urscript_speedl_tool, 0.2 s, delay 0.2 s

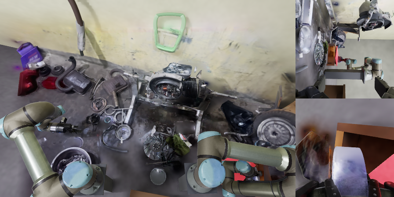R 786 1372 171, 61 79 -8, -78 62 10, 49. L -532 1286 491, 100 0 -8, 0 -100 1, 88. Camera 1547, 0 85 52, 100 0 0

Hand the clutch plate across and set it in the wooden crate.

speedl(in_tool([0.001, 0.033, 0.040, 0.00, 0.00, 0.00]), a=5) # right
rq_move(229) # right
speedl(in_tool([0.000, 0.000, 0.000, 0.00, 0.00, 0.00]), a=5) # left
rq_move(0) # left
